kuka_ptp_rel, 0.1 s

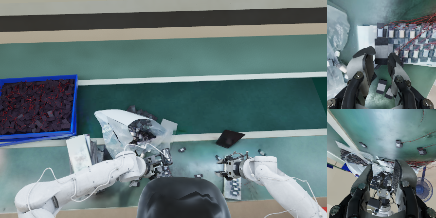R joints -39 -18 26 -106 118 44 -19, 402 -226 104, 26 50 -82, -95 -1 -31, 34. L joints 26 -50 -7 -102 36 -9 -50, 394 48 71, 21 -43 -88, -95 -31 -8, 19. Camera 76 20 1224, 48 1 -88, 3 -100 1

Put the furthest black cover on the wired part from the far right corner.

R: PTP_REL {A1 -0.55, A2 -1.25, A3 -0.37, A4 -0.96, A5 2.53, A6 -2.49, A7 -3.03}
R: GRIP(33.3)
L: PTP_REL {A1 0.06, A2 -2.52, A3 -0.50, A4 1.31, A5 1.32, A6 -2.12, A7 -0.78}
L: GRIP(0.0)
